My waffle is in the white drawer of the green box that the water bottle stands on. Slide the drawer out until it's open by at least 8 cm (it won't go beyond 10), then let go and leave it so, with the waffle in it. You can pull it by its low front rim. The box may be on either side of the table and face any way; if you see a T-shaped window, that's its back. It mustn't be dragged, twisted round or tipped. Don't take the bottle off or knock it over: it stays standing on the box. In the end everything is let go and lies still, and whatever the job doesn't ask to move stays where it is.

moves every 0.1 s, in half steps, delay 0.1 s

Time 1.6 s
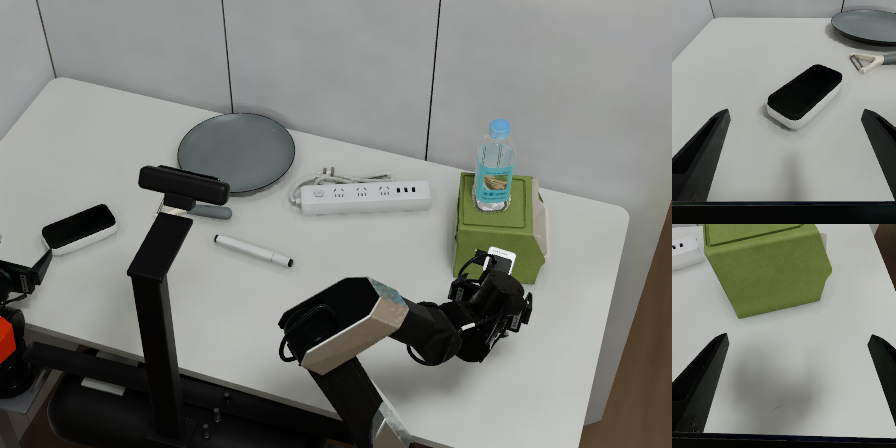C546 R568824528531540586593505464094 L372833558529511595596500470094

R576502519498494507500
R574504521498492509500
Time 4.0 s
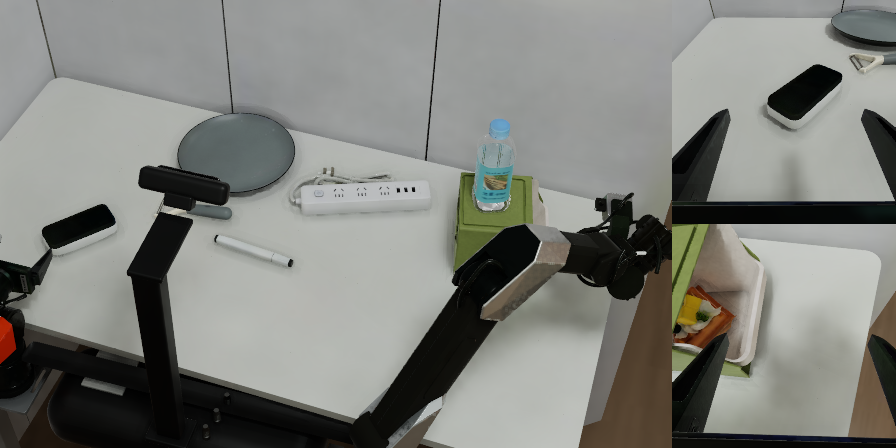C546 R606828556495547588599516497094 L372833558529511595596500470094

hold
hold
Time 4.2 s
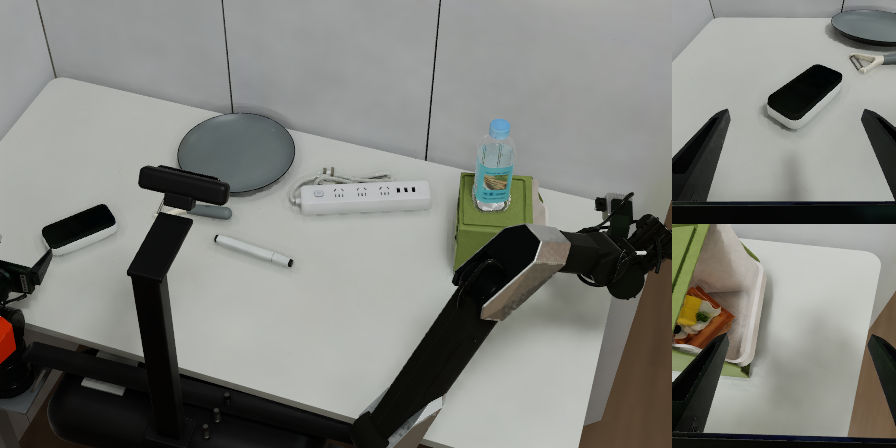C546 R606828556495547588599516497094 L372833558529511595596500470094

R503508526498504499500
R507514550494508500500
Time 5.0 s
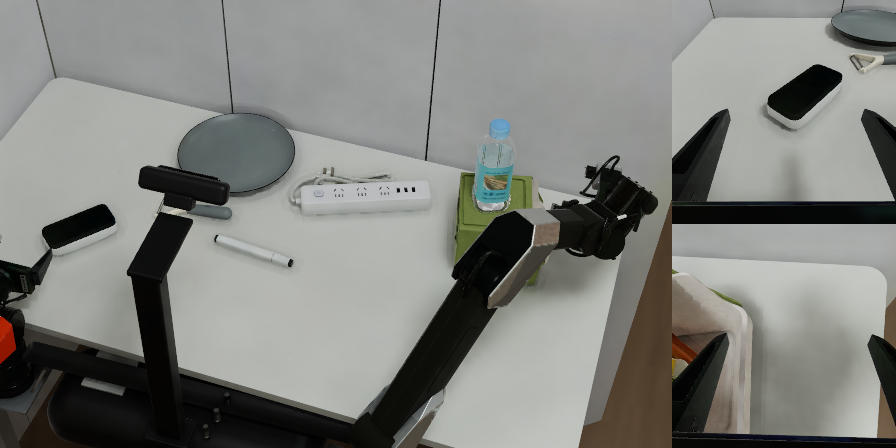C546 R606833576503555584598517485094 L372833558529511595596500470094

R492530525498504499500
R490536524
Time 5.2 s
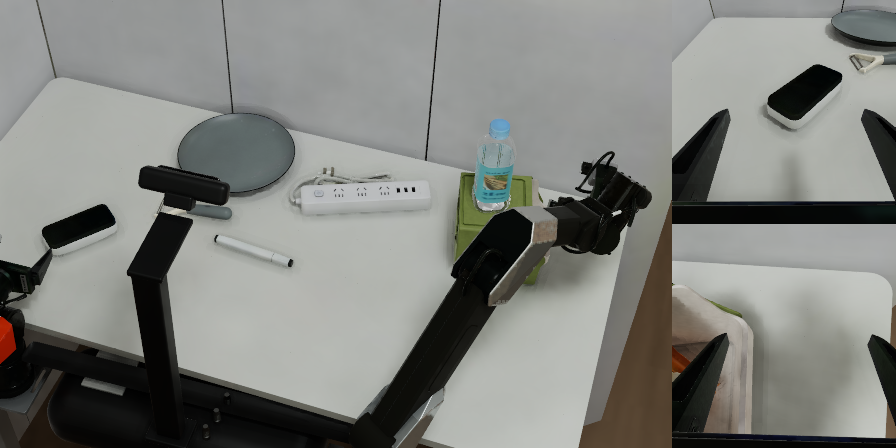C546 R606835579506555583597515483094 L372833558529511595596500470094

R490522517
R495522505
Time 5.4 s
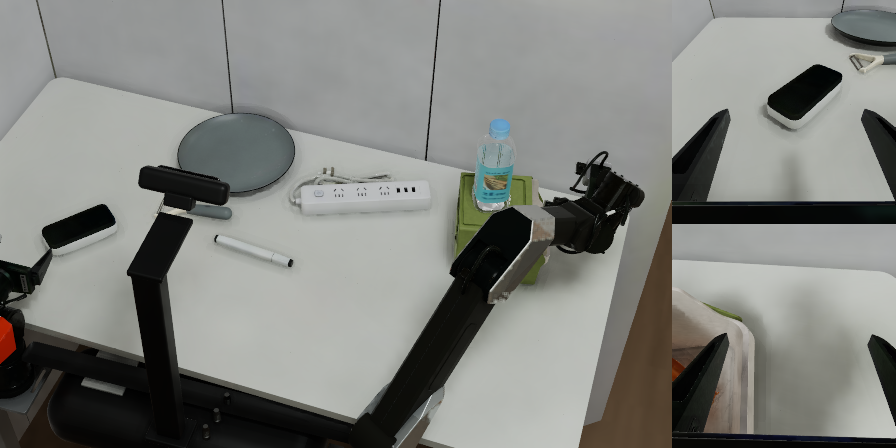C546 R605837581505556583597516484094 L372833558529511595596500470094

R496522499
R496524499
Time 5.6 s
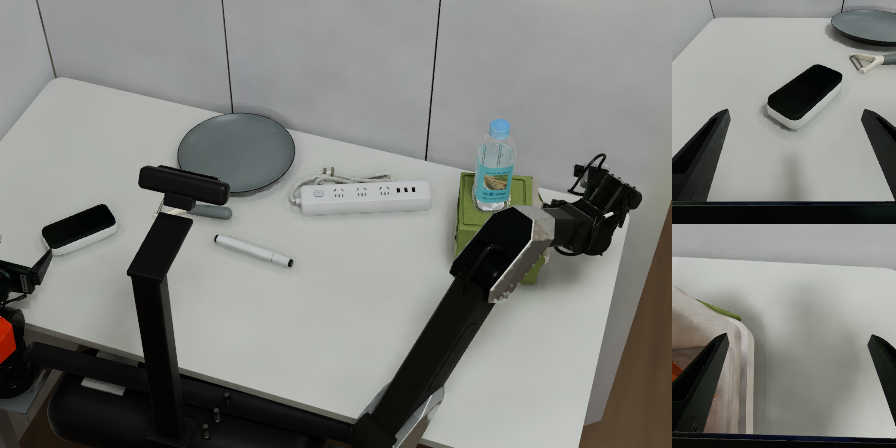C546 R604839582505556583597516484094 L372833558529511595596500470094

R494520500
R496512501
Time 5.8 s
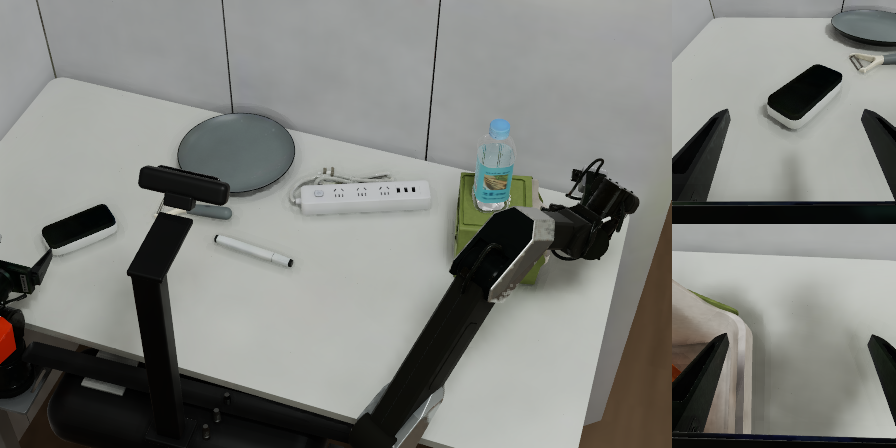C546 R604842582505556583597516484094 L372833558529511595596500470094

R498514499
R497514497
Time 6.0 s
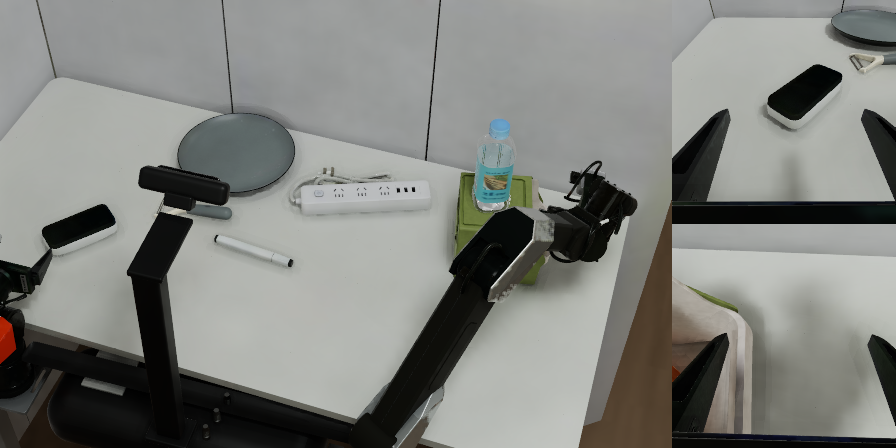C546 R603843582505556583597516484094 L372833558529511595596500470094

R496516495
R497512497
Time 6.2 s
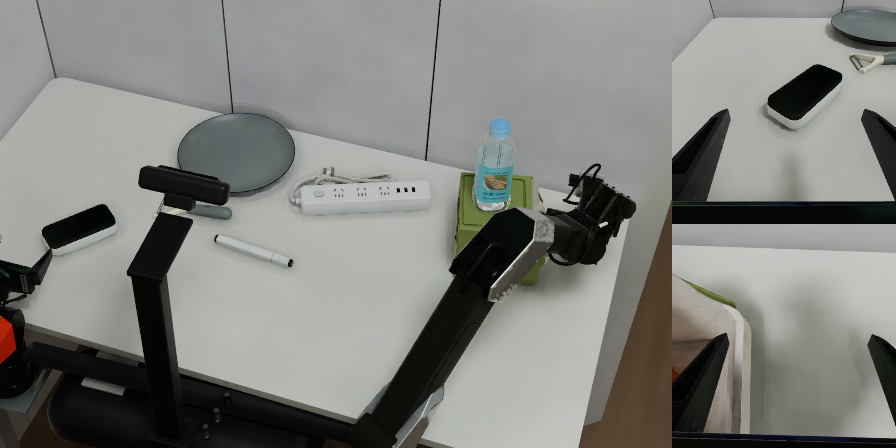C546 R603845581505556583597516484094 L372833558529511595596500470094

R499506498
hold
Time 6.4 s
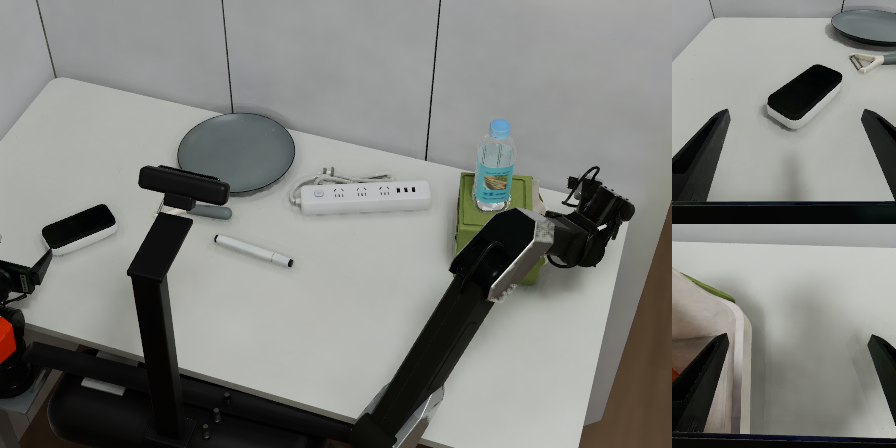C546 R603845581505556583597516484094 L372833558529511595596500470094

hold
hold
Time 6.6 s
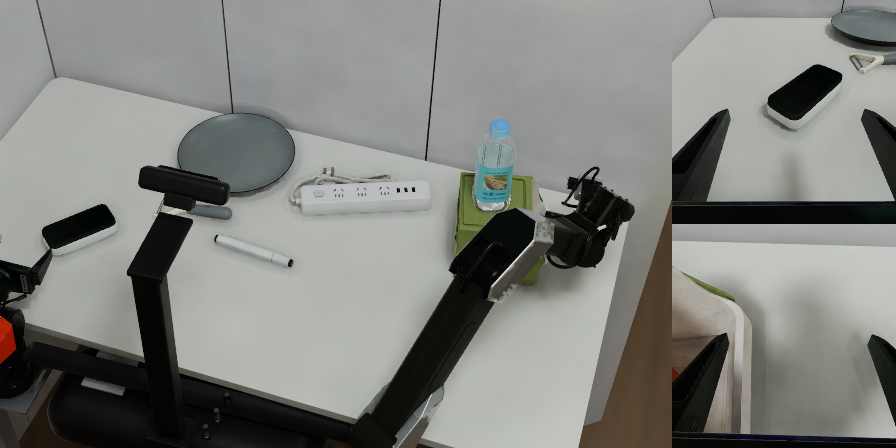C546 R603845581505556583597516484094 L372833558529511595596500470094

R514500496
R526500495
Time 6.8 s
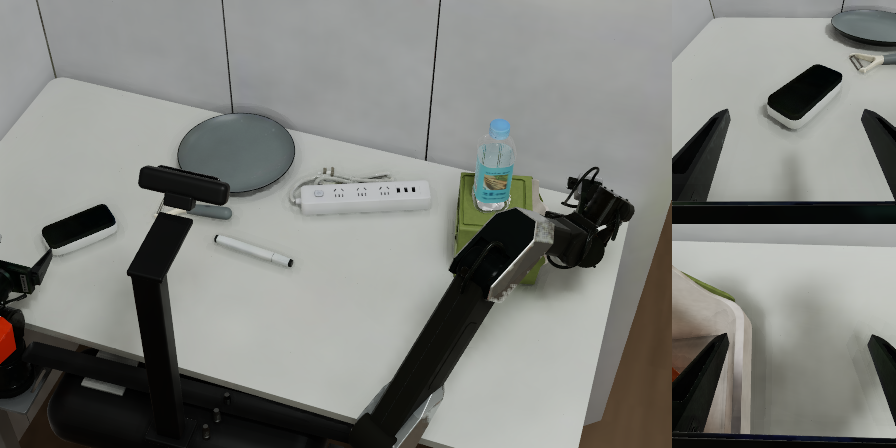C546 R603845581505556583597516484094 L372833558529511595596500470094

R548498495
R568500492
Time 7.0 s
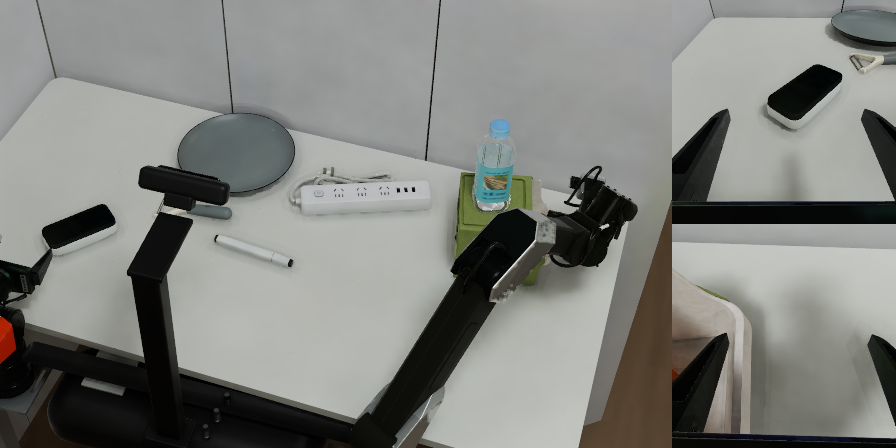C546 R605845581504556583597516484094 L372833558529511595596500470094

R574500490
R566500490
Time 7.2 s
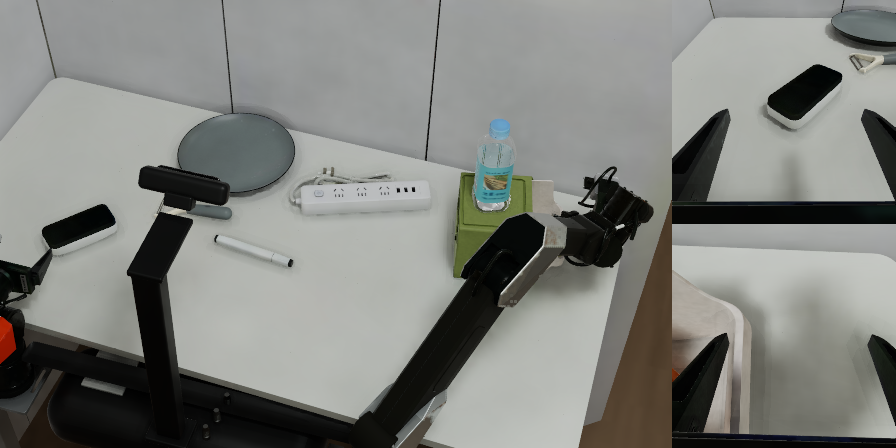C546 R613845580504556583597516484094 L372833558529511595596500470094

R552500492
R542500495
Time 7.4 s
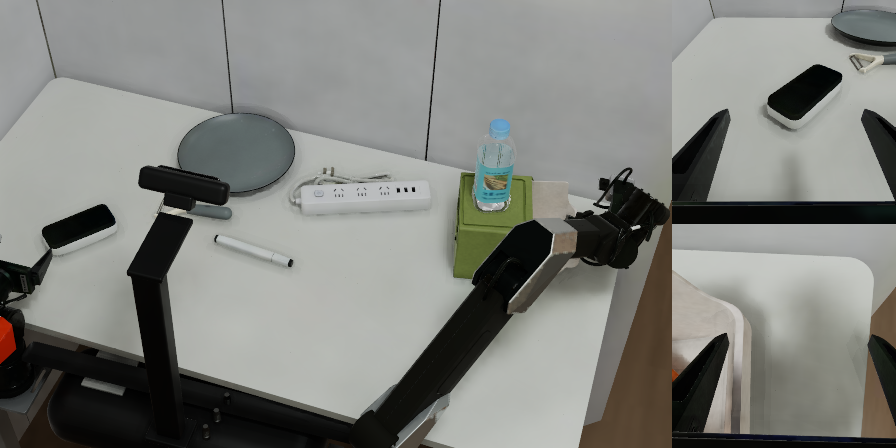C546 R617845580505556583597516484094 L372833558529511595596500470094

R534500495
R528502495
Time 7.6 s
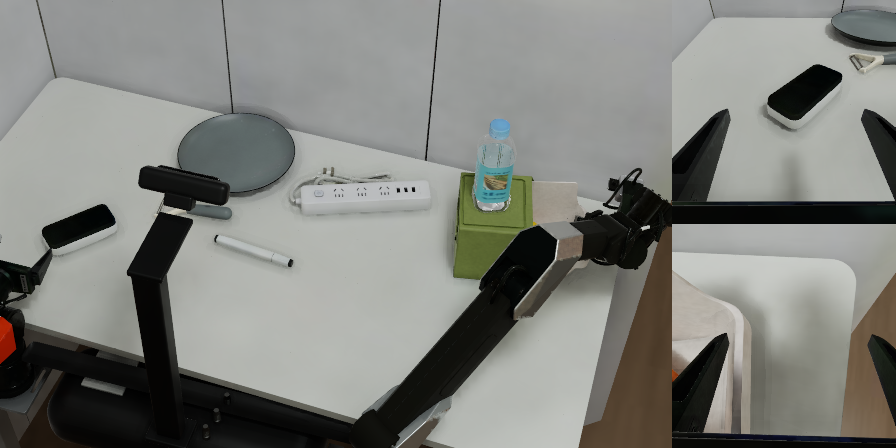C546 R621845579505556583597516483094 L372833558529511595596500470094

R524500496
R517500495
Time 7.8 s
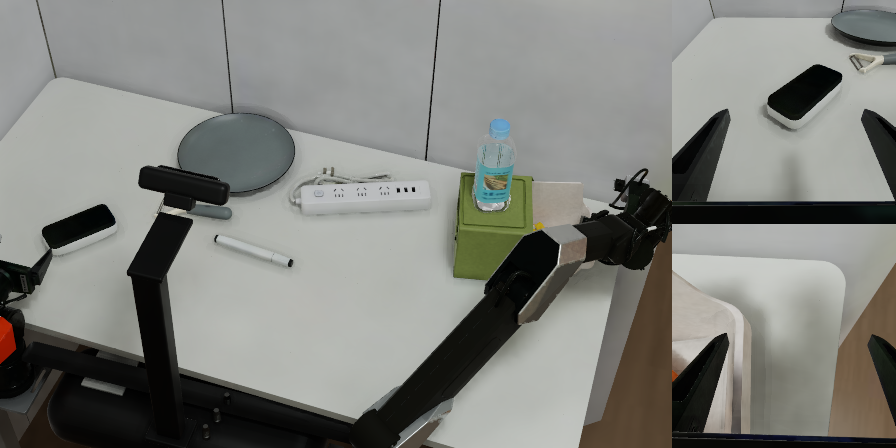C546 R623845579505556582597516483094 L372833558529511595596500470094

R517500495
R515500496
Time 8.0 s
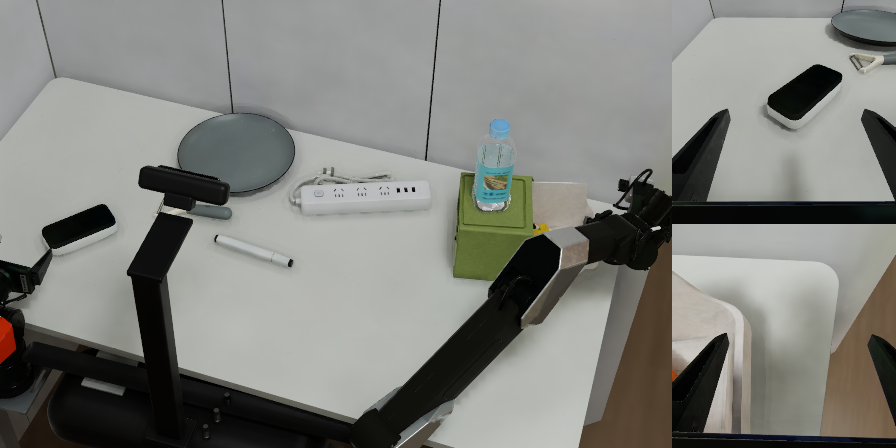C546 R624845579505556582597516483094 L372833558529511595596500470094

R520500497
R518500497
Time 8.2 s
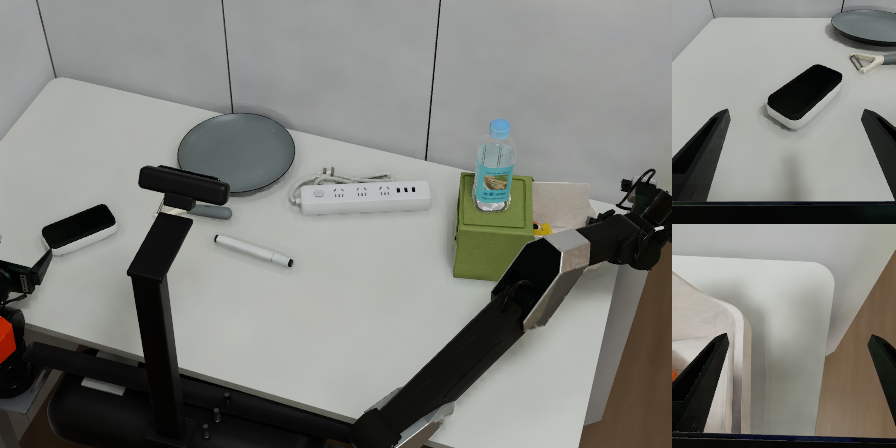C546 R625845579505557582597516483094 L372833558529511595596500470094

R512500497
R505502496
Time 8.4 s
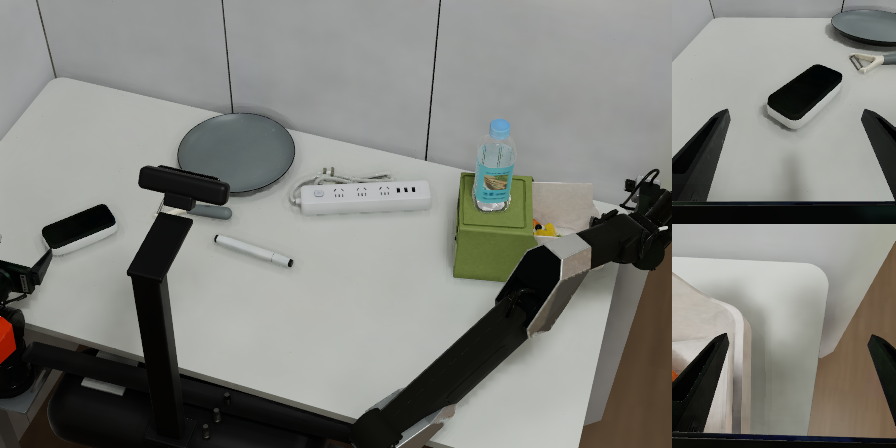C546 R627845579505556583597515483094 L372833558529511595596500470094

hold
hold
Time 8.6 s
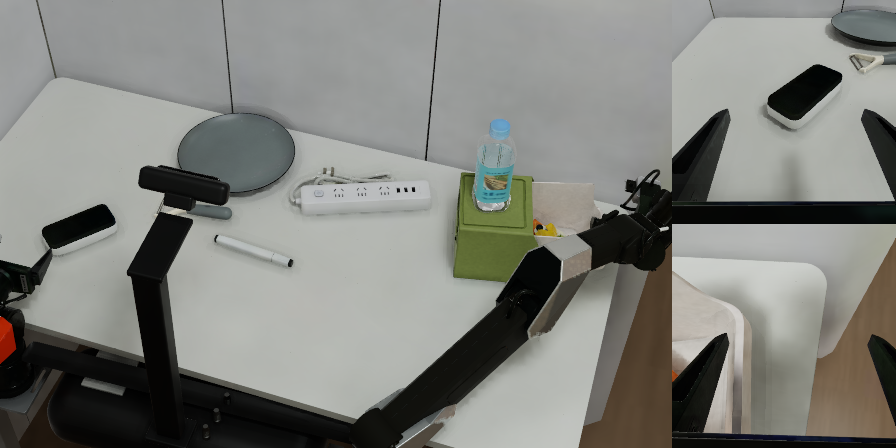C546 R626845579505556582597516483094 L372833558529511595596500470094

hold
R503498497
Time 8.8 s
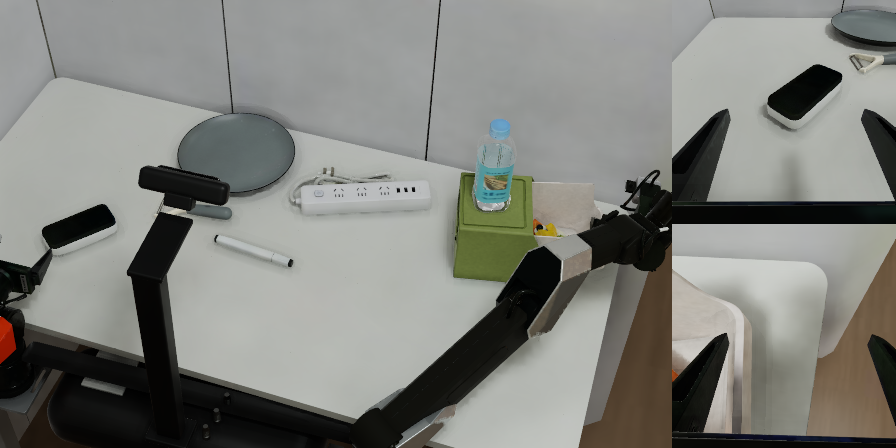C546 R626845579505556582597516483094 L372833558529511595596500470094

R503498497
hold
hold
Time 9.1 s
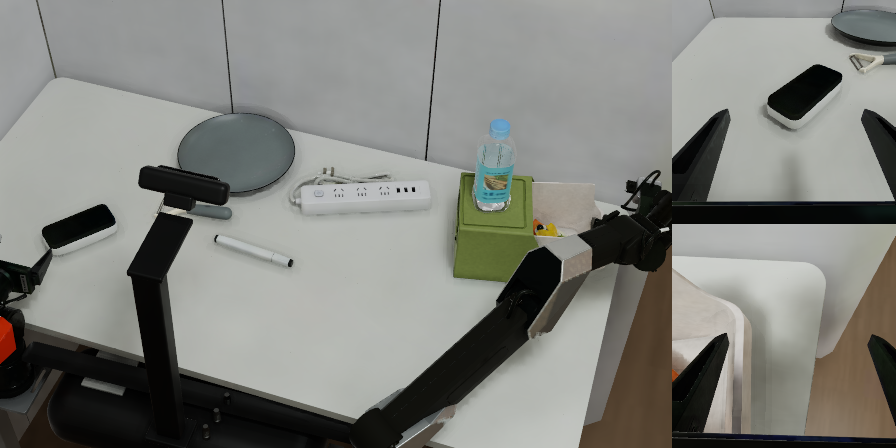C546 R627845579505556583597515483094 L372833558529511595596500470094

hold
hold
R497488503502502499500
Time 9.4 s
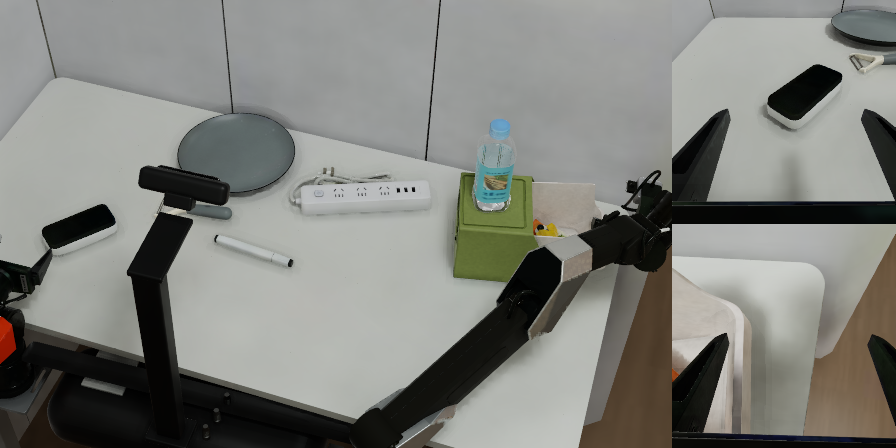C546 R627845578505556583597515483094 L372833558529511595596500470094

R496476507504504499500
R493450504506504498500
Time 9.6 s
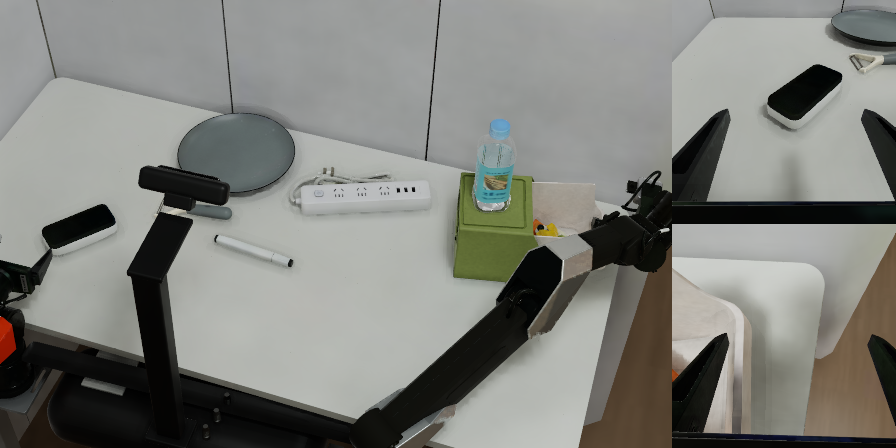C546 R627844579506555583597516482094 L372833558529511595596500470094

R492430502510504497500
R495424489510504497500
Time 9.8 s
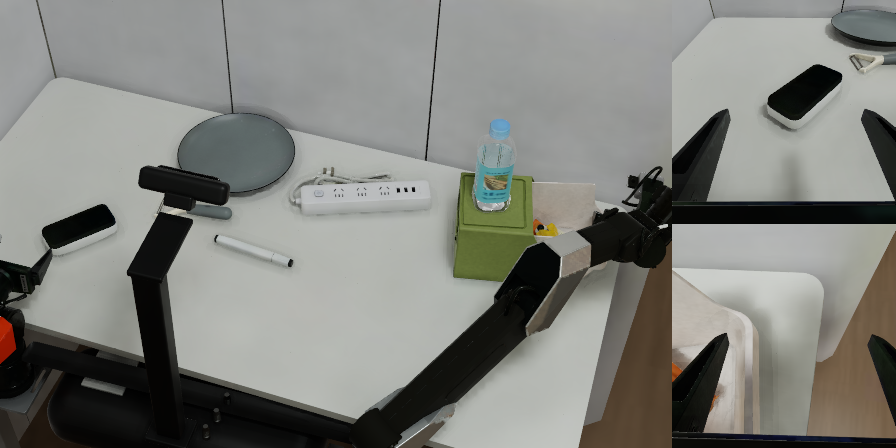C546 R626838579508553584597516481094 L372833558529511595596500470094

R498428478510504497500
R505438459508504500500
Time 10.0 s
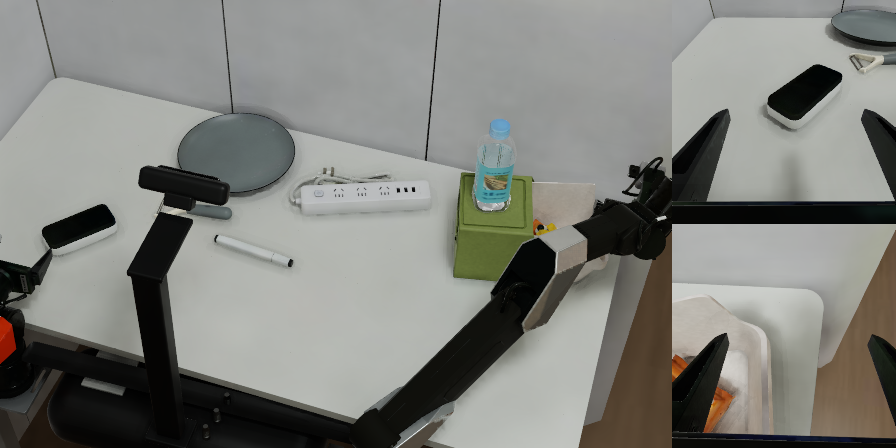C546 R626831577509550586597516480094 L372833558529511595596500470094

R507446450506504500500
R505454449
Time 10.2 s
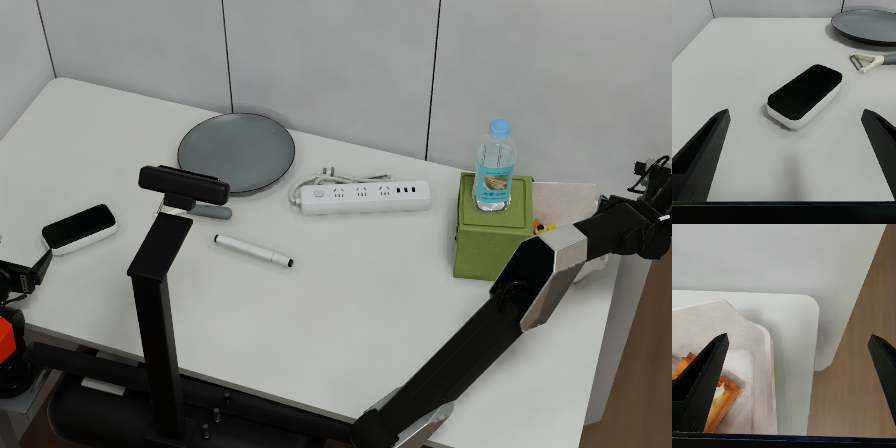C546 R627826574510548587597516480094 L372833558529511595596500470094

R501464450
R498480471
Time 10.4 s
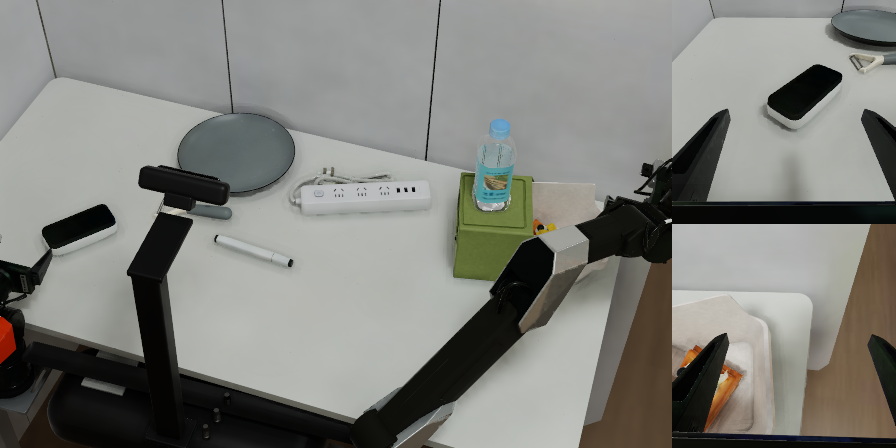C546 R627822568511547587597516479094 L372833558529511595596500470094

R499492490
hold
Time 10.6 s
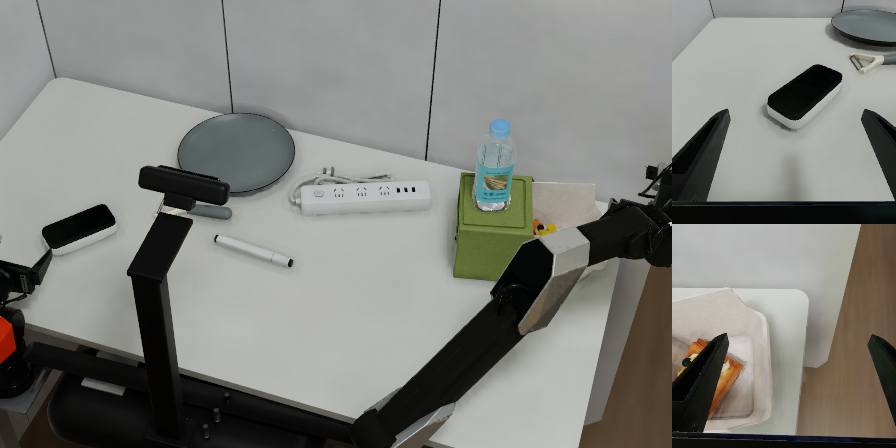C546 R628820565512547587596516478094 L372833558529511595596500470094

R497500503
R497500503
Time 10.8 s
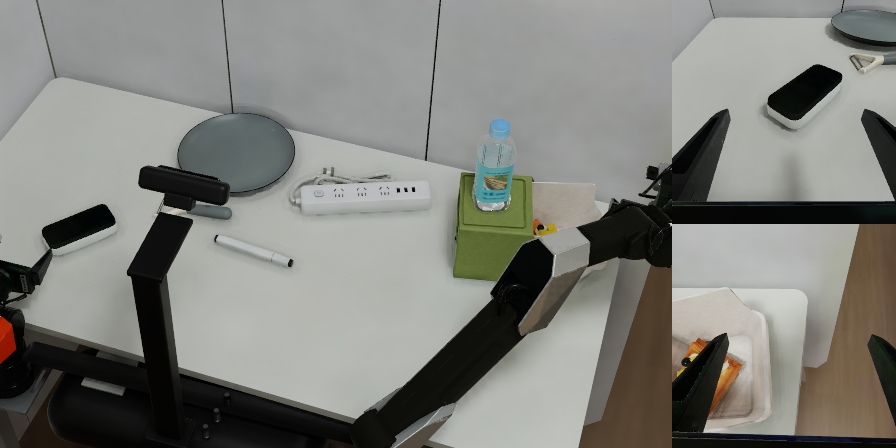C546 R628820565512547587596516478094 L372833558529511595596500470094

R497500503
R497500503
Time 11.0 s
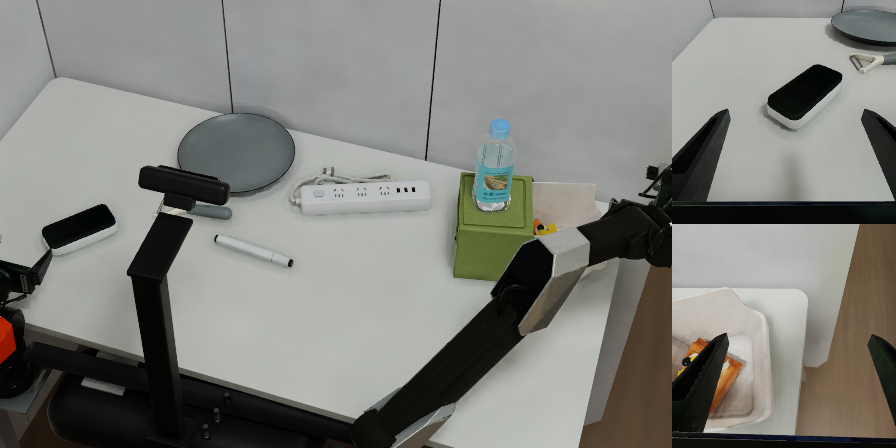C546 R628820565512548587596516478094 L372833558529511595596500470094

R497500503
hold
hold
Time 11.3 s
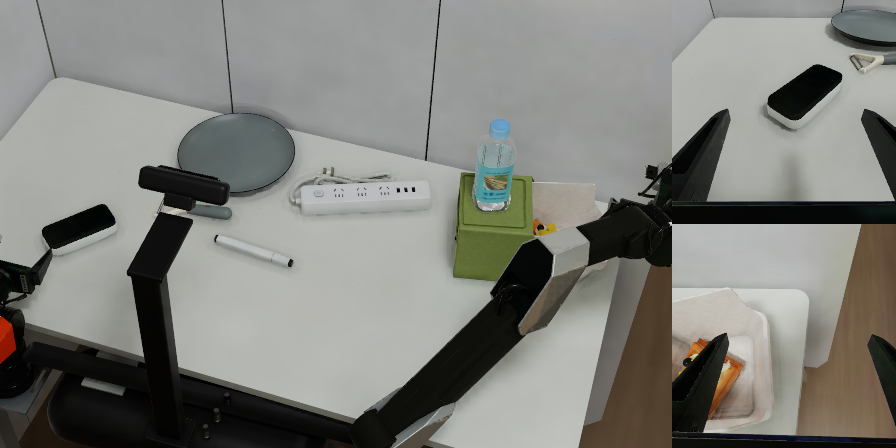C546 R628820566511548587596516479094 L372833558529511595596500470094

hold
hold
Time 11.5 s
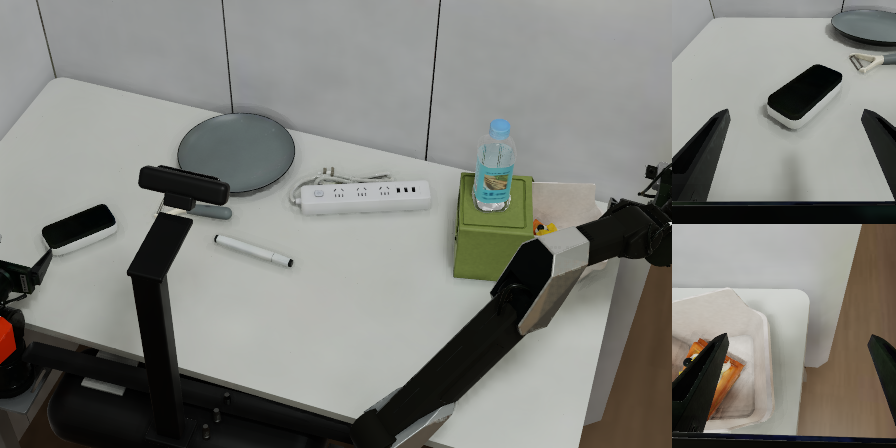C546 R627820565511548587596516479094 L372833558529511595596500470094

hold
hold
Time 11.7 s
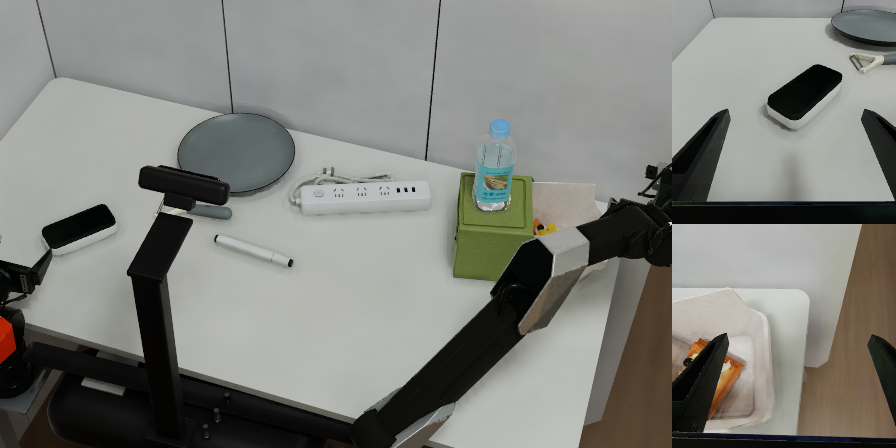C546 R627820566511548587596516479094 L372833558529511595596500470094

hold
hold
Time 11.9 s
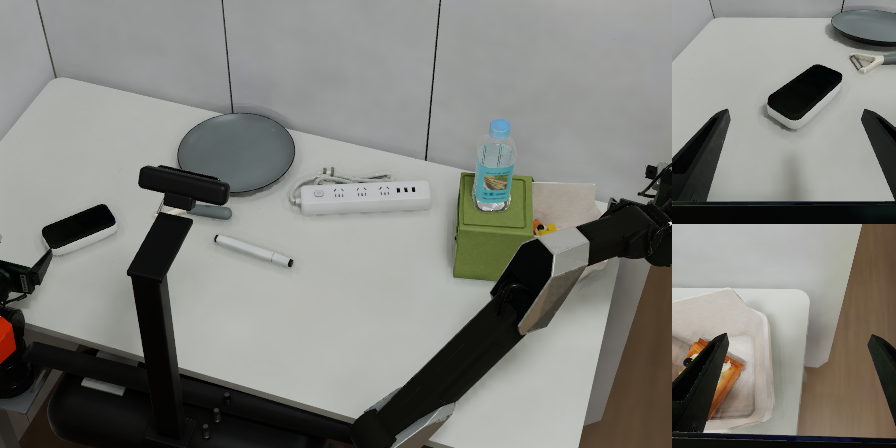C546 R627820566511548587596516479094 L372833558529511595596500470094

hold
hold
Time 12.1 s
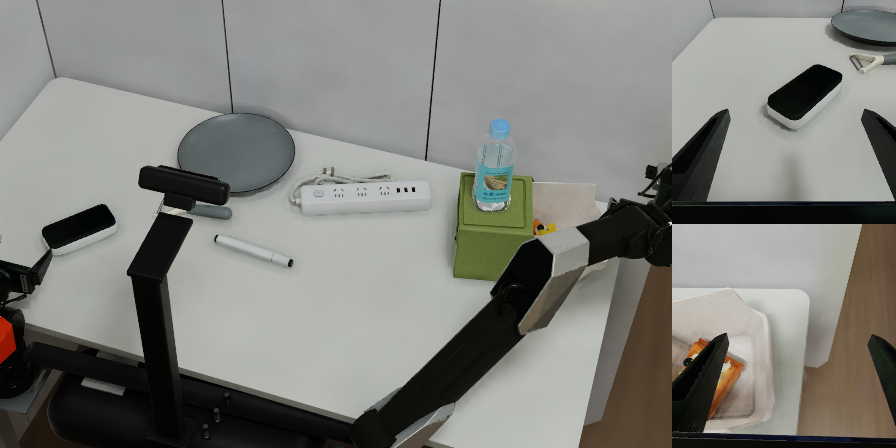C546 R627820566511548587596516479094 L372833558529511595596500470094

hold
hold
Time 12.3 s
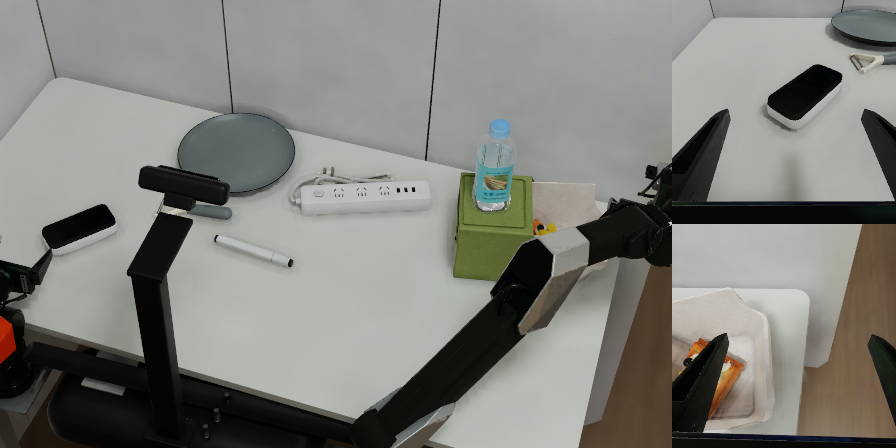C546 R627820566511548587596516479094 L372833558529511595596500470094

hold
hold
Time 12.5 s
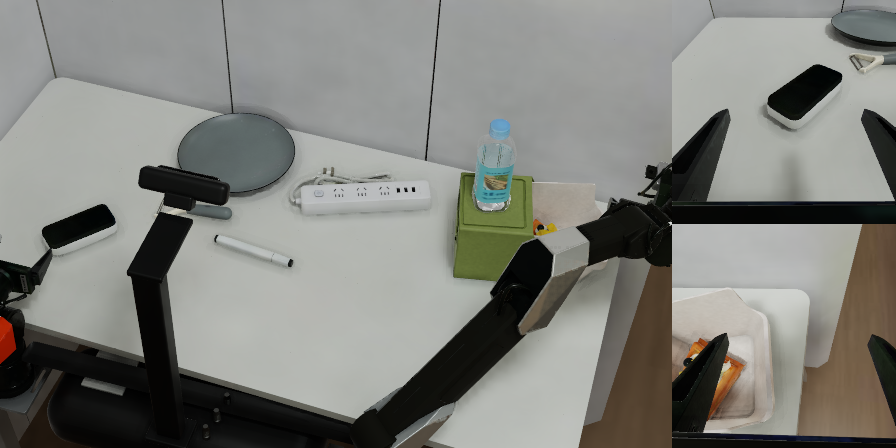C546 R627820566511548587596516479094 L372833558529511595596500470094

done
